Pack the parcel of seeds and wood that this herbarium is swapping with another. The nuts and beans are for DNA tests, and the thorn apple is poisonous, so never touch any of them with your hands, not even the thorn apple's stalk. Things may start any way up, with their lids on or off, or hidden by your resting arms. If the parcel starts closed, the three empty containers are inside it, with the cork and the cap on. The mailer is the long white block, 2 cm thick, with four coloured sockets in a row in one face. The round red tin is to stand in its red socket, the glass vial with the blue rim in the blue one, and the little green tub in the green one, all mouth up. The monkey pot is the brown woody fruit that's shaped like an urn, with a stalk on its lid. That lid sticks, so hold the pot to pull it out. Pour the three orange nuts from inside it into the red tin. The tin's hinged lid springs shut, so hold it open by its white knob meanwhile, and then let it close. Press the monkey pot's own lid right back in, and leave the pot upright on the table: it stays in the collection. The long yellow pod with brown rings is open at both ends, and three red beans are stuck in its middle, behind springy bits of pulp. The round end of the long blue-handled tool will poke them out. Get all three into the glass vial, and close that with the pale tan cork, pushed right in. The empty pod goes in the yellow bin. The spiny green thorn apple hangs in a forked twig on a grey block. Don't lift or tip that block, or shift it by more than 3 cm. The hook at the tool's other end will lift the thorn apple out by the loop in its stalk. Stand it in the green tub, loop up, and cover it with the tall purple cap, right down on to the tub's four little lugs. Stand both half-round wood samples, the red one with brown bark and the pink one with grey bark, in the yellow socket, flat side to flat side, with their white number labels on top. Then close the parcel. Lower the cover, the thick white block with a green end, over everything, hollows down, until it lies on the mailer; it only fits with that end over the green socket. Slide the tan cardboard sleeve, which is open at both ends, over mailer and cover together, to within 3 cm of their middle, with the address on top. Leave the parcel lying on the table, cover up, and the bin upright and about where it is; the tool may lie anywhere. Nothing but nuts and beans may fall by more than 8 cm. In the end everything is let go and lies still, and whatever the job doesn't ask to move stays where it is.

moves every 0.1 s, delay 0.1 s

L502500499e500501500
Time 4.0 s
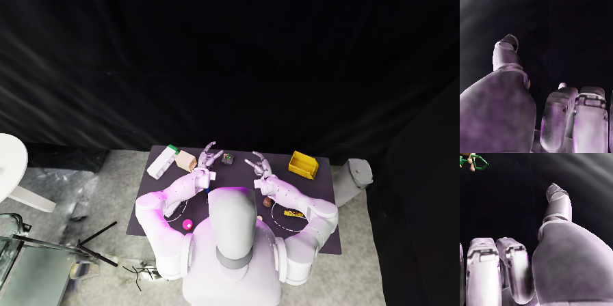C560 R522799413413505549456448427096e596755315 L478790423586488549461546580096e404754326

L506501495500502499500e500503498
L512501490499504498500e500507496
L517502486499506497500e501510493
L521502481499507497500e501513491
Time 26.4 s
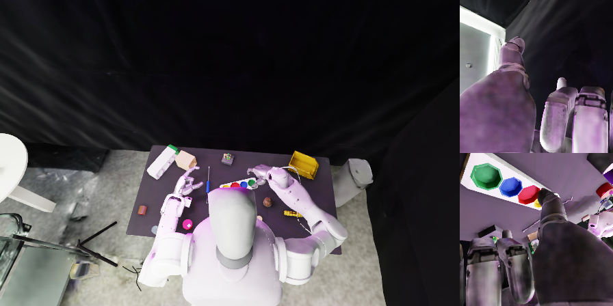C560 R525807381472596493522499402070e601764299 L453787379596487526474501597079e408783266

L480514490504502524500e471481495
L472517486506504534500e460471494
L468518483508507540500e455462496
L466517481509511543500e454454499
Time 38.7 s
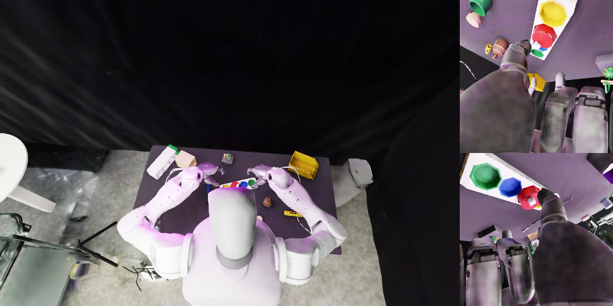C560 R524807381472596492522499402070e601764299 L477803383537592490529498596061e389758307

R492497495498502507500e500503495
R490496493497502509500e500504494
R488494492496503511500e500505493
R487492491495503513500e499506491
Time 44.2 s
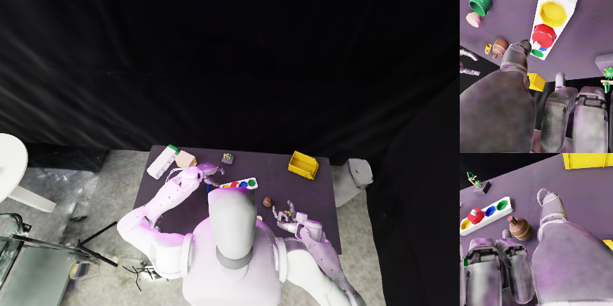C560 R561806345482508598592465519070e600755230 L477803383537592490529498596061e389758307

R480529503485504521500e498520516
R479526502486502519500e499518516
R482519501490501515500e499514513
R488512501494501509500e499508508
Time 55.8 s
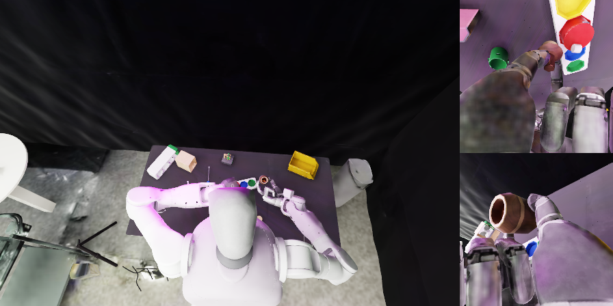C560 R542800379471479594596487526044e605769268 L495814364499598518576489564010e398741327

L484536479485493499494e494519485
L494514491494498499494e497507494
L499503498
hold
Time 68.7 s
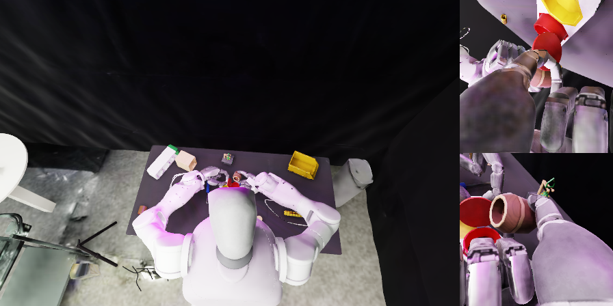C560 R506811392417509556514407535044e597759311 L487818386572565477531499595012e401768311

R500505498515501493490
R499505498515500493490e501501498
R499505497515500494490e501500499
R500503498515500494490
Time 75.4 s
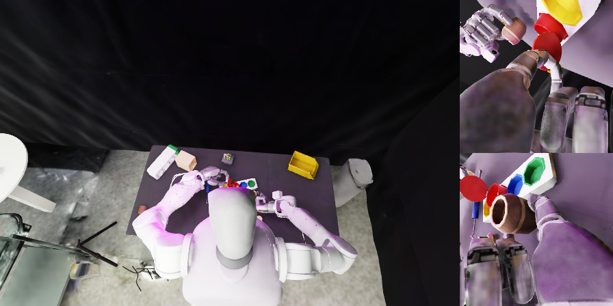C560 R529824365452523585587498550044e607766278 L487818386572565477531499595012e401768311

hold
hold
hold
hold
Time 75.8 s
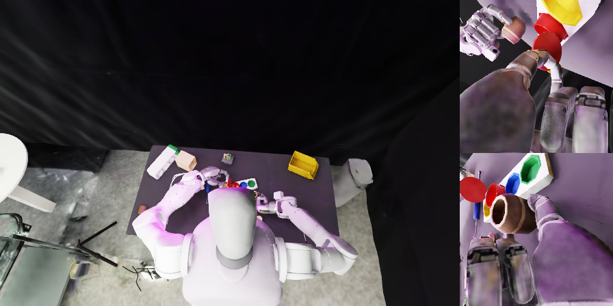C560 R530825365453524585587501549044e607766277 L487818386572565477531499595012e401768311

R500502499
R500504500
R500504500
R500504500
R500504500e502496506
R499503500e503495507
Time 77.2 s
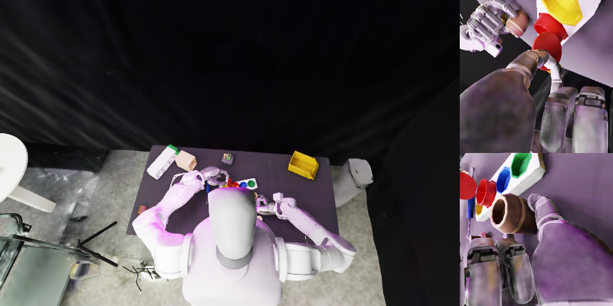C560 R530830364453525584587501549044e607766280 L487818386572565477531499595012e401768311

Re502496505
hold
hold
hold
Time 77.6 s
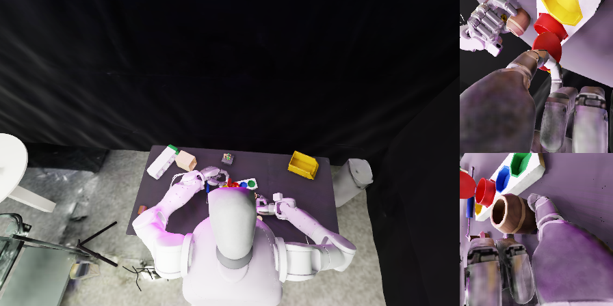C560 R529830364452524584587501549044e607766281 L487818386572565477531499595012e401768311

R500500501500500500524
R500500501500500500524
R500500500500500500514
hold
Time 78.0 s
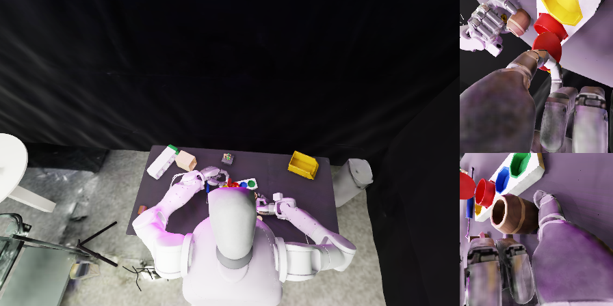C560 R530830365452524585587501549060e608764280 L487818386572565477531499595012e401768311

R509483487
R519466475
R532463484
R539464495
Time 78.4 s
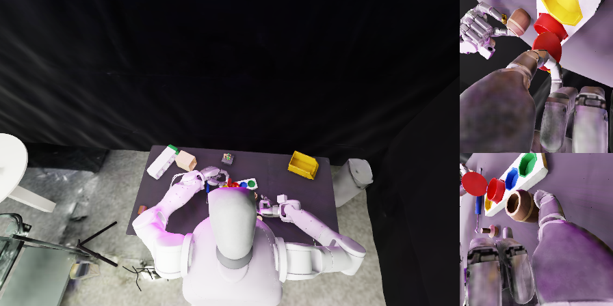C560 R535821359452524584587501549060e613756276 L487818386572565477531499595012e401768311

R541464500
R541464500
R524479500
R507495500
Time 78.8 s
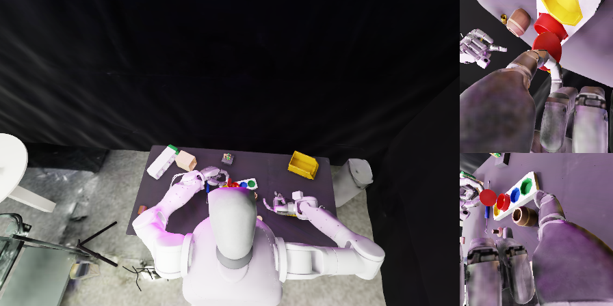C560 R551807358452524585587501549060e620740273 L487818386572565477531499595012e401768311

hold
hold
hold
L505497498500504499500
L510494496500507499500
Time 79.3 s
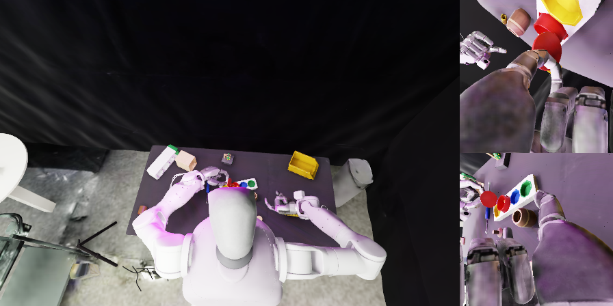C560 R552806358453524585587501549061e620738272 L488818386572565477532499595012e401768311

L512494495502505505500
L511496496504501510500
L508498497504500509500
L507500497503500508500
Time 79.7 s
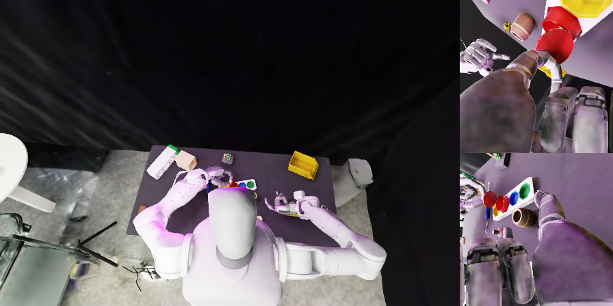C560 R552806358452524585587501549061e620738272 L493816384565572475537499593012e402767313

L507501497503500508500
L507500498503500507500
L506500498503500506500
L505501498503500506500
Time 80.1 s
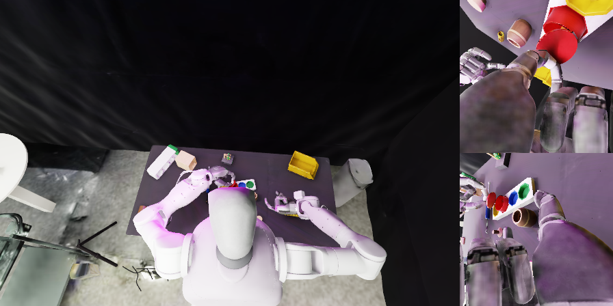C560 R552806358452524585587501549061e620738272 L495816383557579478537499593012e402766314

L505502498502500505500
L505501499502500505500
L504501499502500505500
L504501499502500504500
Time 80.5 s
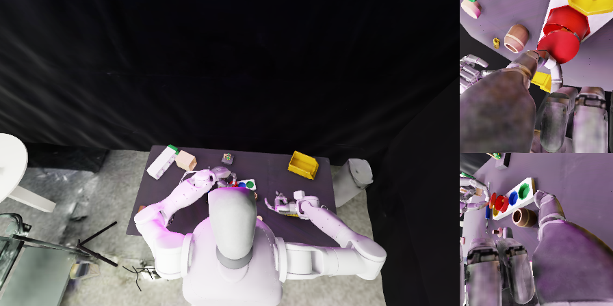C560 R552806358452524585587501549061e620738272 L497817382550585481537500593012e403766315

L504501499502500503500
L503501499
L502501499501500503500
L502502499501500504500
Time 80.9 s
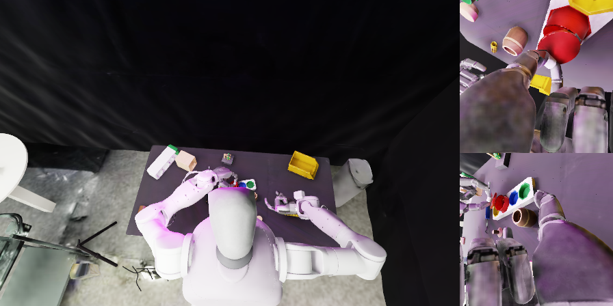C560 R552806358452524585587501549061e620738272 L499818382546587482537499593012e403766315

L503502500502500504500
L503502500502500503500
L503502499502500503500
L503502499501500504500
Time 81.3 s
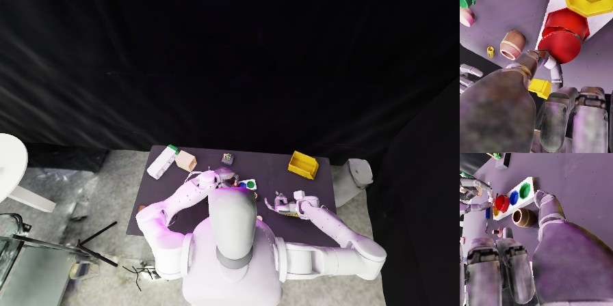C560 R552806358452524585587501549061e620738272 L500819381541590485537499593012e404766316

L503502499501500504500
L503502499502500503500
L502501499
hold
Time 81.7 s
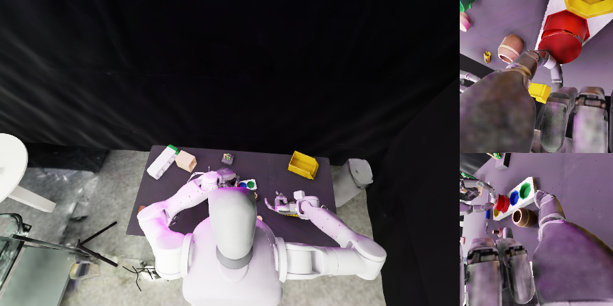C560 R552806358452524585587501549061e620738272 L501820381537592486537499593012e405766317

hold
hold
hold
L500500501500500500526
L500500501500500500526
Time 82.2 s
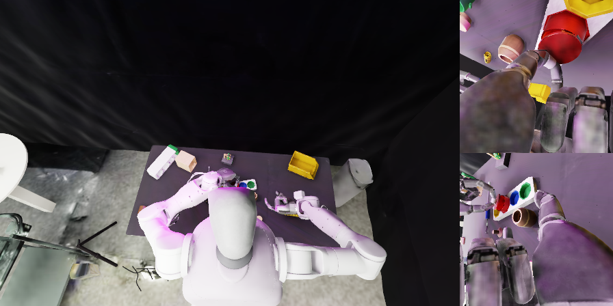C560 R552806358452524585587501549061e620738272 L501820381537592486537499593015e405766317

L500500500500500500514
hold
L500485500
L500470500
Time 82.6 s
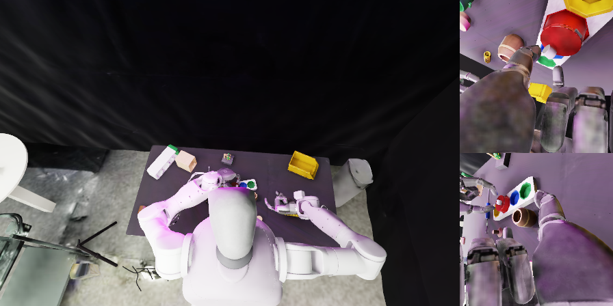C560 R552806358452524585587501549061e620738272 L501818380537592486537499593031e405766317

L499480501
L499496501
hold
hold
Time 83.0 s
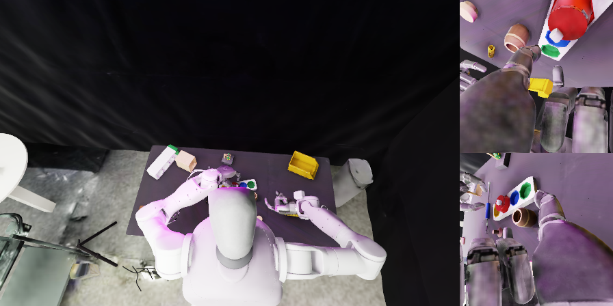C560 R552806358452524585587501549061e620738272 L501812381537592486537499593032e404764318

L500500498501502500500e499498501
L500501492502508501500e496494502
L499503485504515502500e493490504
L496505478506521502500e490486504
L490508472506524503500e488483504
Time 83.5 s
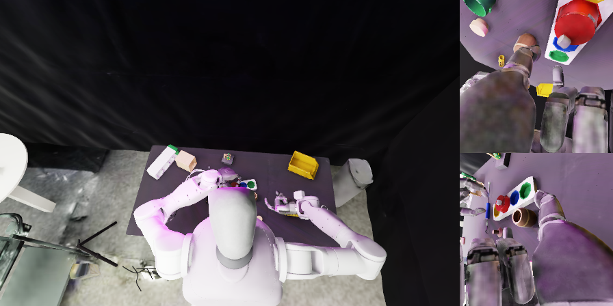C560 R552806358452524585587501549061e620738272 L501813376532593485552496585032e402761319

L484511469505526505500e488482504
L479513469503526505500e489482503
L477512471501523505500e490484502
L478510477501517505500e492488500
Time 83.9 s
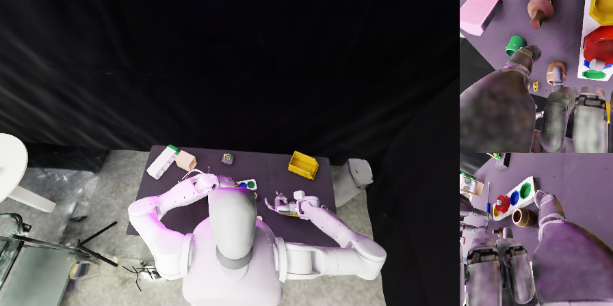C560 R552806358452524585587501549061e620738272 L494818362519596480580496559032e397754320

L486506487501510503500e495492500
L494502496500504501500e498497500
hold
hold
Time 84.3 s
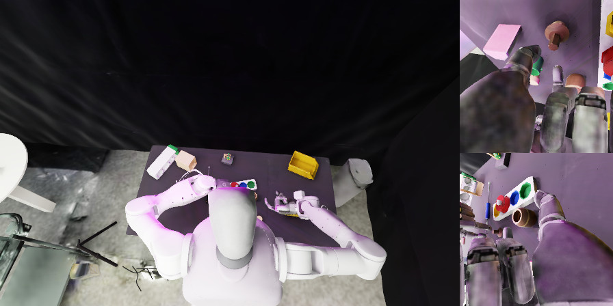C560 R552806358452524585587501549061e620738272 L490820357513597478587499549032e396751320

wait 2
L500509500e502503500
L499526500e507510500
L499529498e508511500
L500514498e504505500
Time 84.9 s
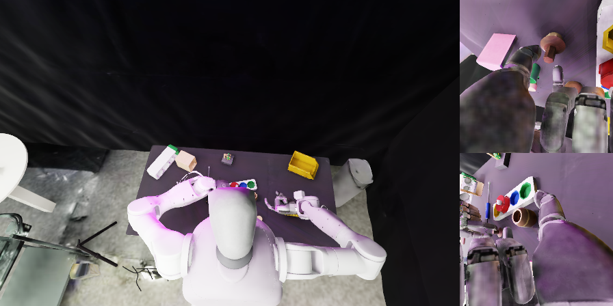C560 R552806358452524585587501549061e620738272 L489827358513597479587499549032e397753320

L501502500
hold
hold
hold
L501500500500500500467
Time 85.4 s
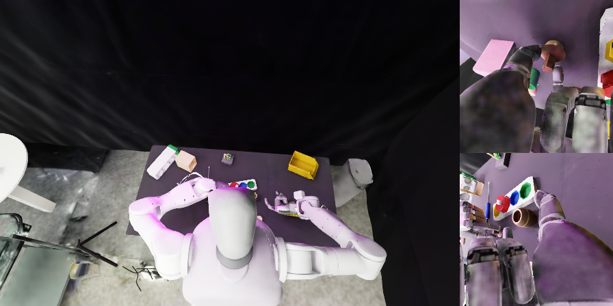C560 R552806358452524585587501549061e620738272 L489829357513597478587499549032e398754320

L500500500500500500467
L500500500500500500493
L500500500500500500495
L500500500500500500495
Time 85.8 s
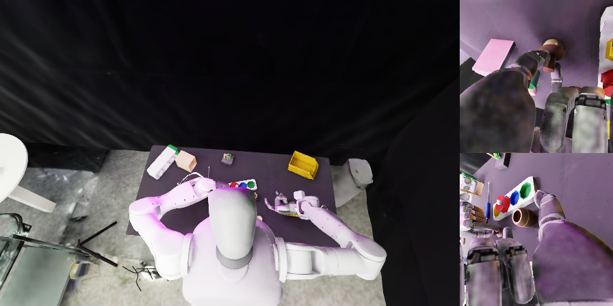C560 R552806358452524585587501549061e620738272 L489829357513597478587499548009e397754320

L500500500500500500495
L500484500
L500468500
L499462501
L499463501
L499463501
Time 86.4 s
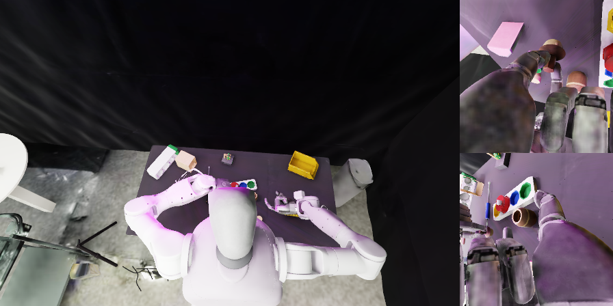C560 R552806358452524585587501549061e620738272 L489816357513597478588499548009e394750320

L500462501
L500479501e496487502
L500495501e498492502
hold
